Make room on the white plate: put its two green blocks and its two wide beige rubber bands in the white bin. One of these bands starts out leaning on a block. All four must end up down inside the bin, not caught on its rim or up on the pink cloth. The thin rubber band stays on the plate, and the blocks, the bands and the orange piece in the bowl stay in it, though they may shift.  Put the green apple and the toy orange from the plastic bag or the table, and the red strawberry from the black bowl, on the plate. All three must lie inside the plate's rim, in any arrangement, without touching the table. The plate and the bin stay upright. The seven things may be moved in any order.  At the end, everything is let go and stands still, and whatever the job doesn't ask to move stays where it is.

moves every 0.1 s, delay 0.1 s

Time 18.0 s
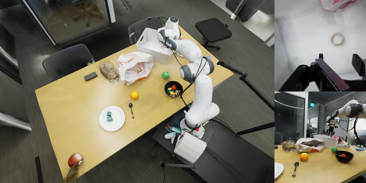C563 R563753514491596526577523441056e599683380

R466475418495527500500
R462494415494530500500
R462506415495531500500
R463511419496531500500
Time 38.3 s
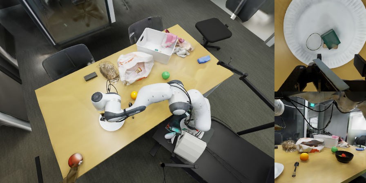C563 R438771329497600498484498401062e559684333

R494521508502503497500
R496508508503503498500
R497500508503503499500
R498497508503503499500
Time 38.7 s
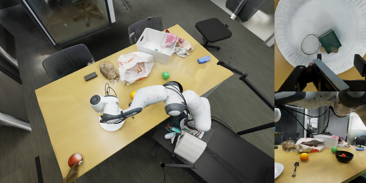C563 R436779328499600497484497401062e555689333

R500497508503503499500
R501498507503503499500
R502499507503502499500
R502499507503502499500
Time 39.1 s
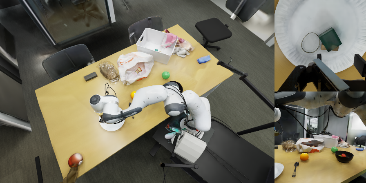C563 R435778328499600498484497401062e554689333

R502499505502502498500
R502500503
R501500501
hold
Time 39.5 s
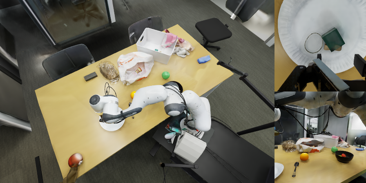C563 R436778330500600500482500402062e554690333

hold
hold
R501512499
R502523499
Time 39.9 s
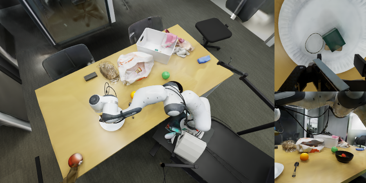C563 R436778330500600500482500402062e554691333

R502534500
R501540500
R500536500
R500529501
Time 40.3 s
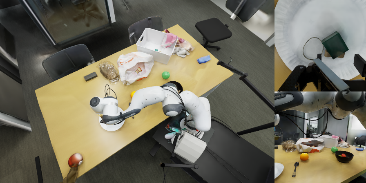C563 R437787329503600499482500402062e552693333

R500521502501500503500
R499515502501500503500
R499509502501500503500
R499505502500500503500
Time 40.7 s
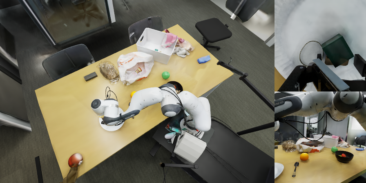C563 R437794329503600500482500402062e550695333

R500503502500500503460
R500502502500500503460
R500502502500500503460
R500502502500500503460
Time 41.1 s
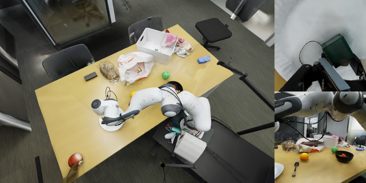C563 R436794329503600500482500402046e550695333

R502502501500500502460
R503502500500500502460
R504502499500500501460
R504502499
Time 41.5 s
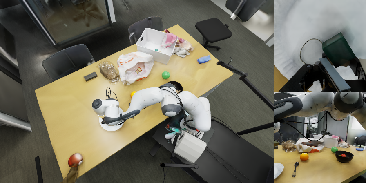C563 R435794330500600500482500402044e551695333

R504502499
R503502499
R503502500
R503493500
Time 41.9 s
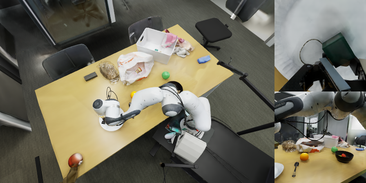C563 R436794330499600500482500402044e551694333

R503484500
R503475500
R503466499
R504465499
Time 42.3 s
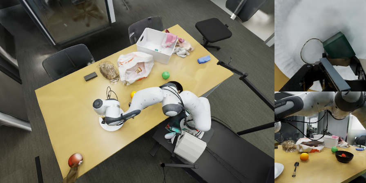C563 R436792330498600500482500402044e552693333

R504467498
R503476498
R502484498
R502489497
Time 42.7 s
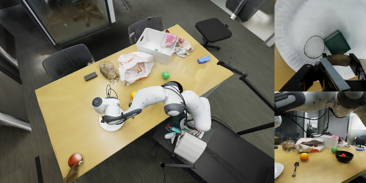C563 R436786330498600501482500402044e554690333

R502491497
R501491497
R501491497
R500491498
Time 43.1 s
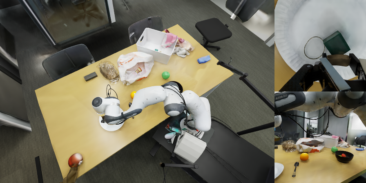C563 R437786330499600501481500402044e554690333

R498492499
R498495500
R498498500
hold
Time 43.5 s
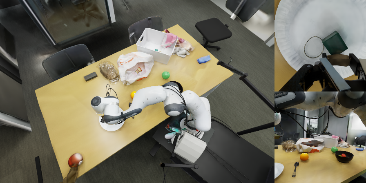C563 R437783330500600500481500402044e554690333

R499502500
R499503500
R499503500
R499503500
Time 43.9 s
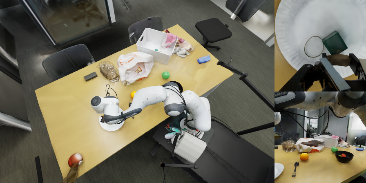C563 R437783330500600500482500402044e554690333

R499503500
R499502500
hold
hold
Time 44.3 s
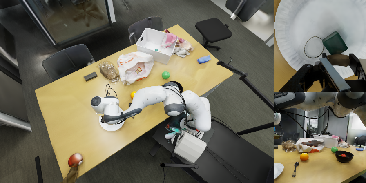C563 R437783330500600500482500402044e554690333

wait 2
R505498509500498500490
R512495518500496500490
R527490538501493500490
R542485553501491500490
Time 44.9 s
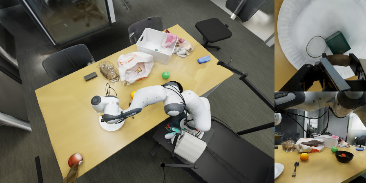C563 R437783333500600500484500401044e555689334

R555480563502489500490
R562477567502488501490
R566476565502488501490
R568477563502487501490
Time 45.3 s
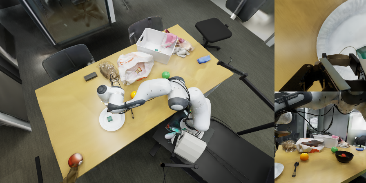C563 R448779353502600501495501400044e562682340

R567479562502487501490
R566480562503487502490
R565481562503487502490
R564481562503487502490
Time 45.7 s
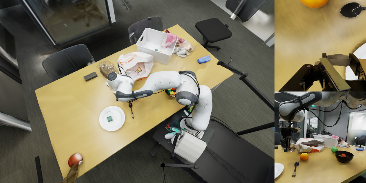C563 R464773374503600502508502400044e574673344

R563481561503487502490
R562481561503487502490
R560481561503487502490
R559481561503487502490
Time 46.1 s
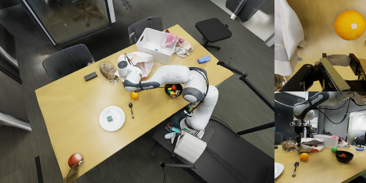C563 R481767396503600504521504402044e584668345

R557481561503487502490
R556481561503487502490
R556482560502487502490
R555482560502486502490
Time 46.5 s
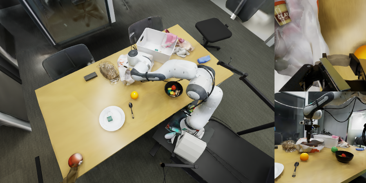C563 R498761417502600506534505406044e591665347

R555482560502486502490
R554481561503487502490
R552480562503487502490
R550479563503487501490
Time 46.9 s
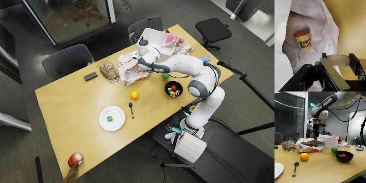C563 R515757437501600507546506411044e596664349

R548479564503487501490
R547480565502487501490
R547481566501487500490
R547483568501487499490
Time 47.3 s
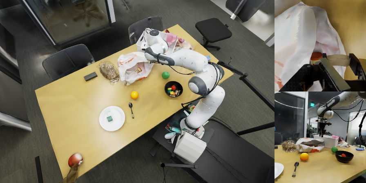C563 R531750457498599511557510419044e599665353

R546484570501487499490
R545485571501487499490
R545487572501486499490
R545489573501486499490
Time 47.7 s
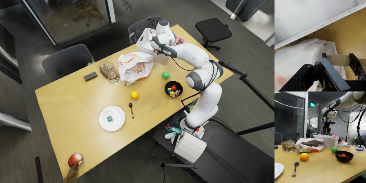C563 R547745477497599512568511427044e600668361

R540503571501486499490
R536516568501487499490
R525536557501491500490
R516551547500495500490
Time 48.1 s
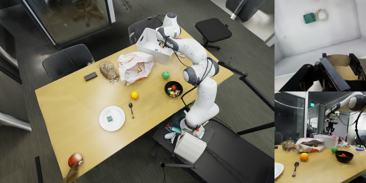C563 R561745497496599513577511437044e600676373

R505560534
R498564528
R494565522
R494565519
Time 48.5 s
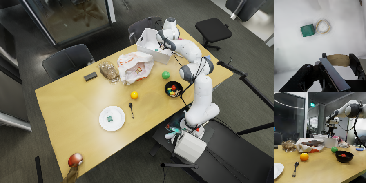C563 R564763506497599511579509439044e598686383

R495561516
R496558514
R497546511
R497536509
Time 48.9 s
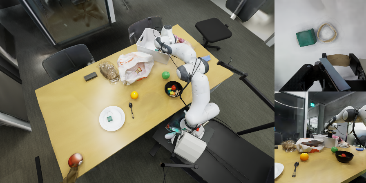C563 R563783509497599511579509439044e596693388

R498523507
R497515507502500502490
R498507506502500502514
R498502506503500502514
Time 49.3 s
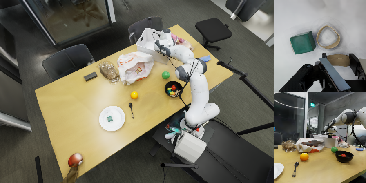C563 R563791510497599511579509439044e596697391

R498500506503500502514
R498500505502500502508
R498500504
R498500504
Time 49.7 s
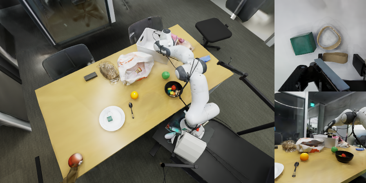C563 R563792511497599511579509439058e596697391

R498500504
R499501502
hold
hold
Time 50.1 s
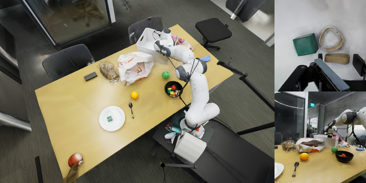C563 R562791512496599513579511440058e596697391

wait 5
R501487498
R501475496
R503449492
R504426488
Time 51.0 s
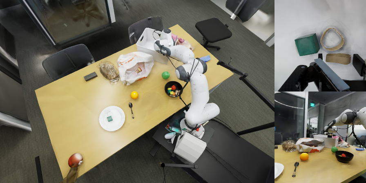C563 R562789512495599514579512440058e596696390

R506409482
R507402478
R503405469498500498500
R499411462498500497500
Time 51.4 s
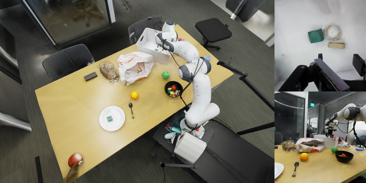C563 R561765510493599515579515440058e598688385

R486432446497503497500
R474451432496506496500
R464479420495508496500
R460499412495508496500
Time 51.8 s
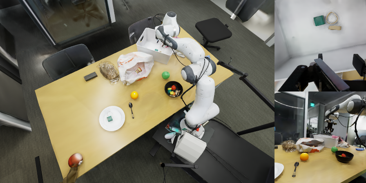C563 R554743499492599515578515440058e599678375

R461512409495509496500
R464516411497509496500
R465516414499509496500
R466515416500509497500
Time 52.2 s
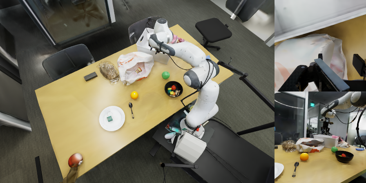C563 R537746475494599509575510434058e598670363

R466514418500509497500
R466514420500509497500
R466513422501509498500
R465513424501509498500
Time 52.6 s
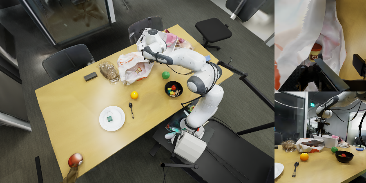C563 R522752451496600507571507430058e598665353

R464513426501509498500
R464513427501509498500
R463513429502509498500
R462513431502509498500
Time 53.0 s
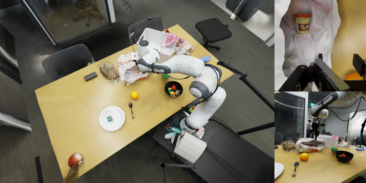C563 R507757427497600504566505425058e597663347

R462512432502509498500
R461512433502509498500
R460512434502509498500
R457514436502509498500
